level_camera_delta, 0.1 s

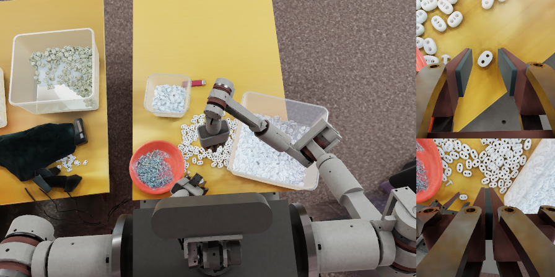R 6 1118 315, 0 100 -1, 96 0 27, 0. L -44 1270 237, 22 90 38, 82 5 -58, 29. Camera 1302, -1 95 30, 100 1 0

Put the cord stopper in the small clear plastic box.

R509489503501500500501 L500499503497507504499
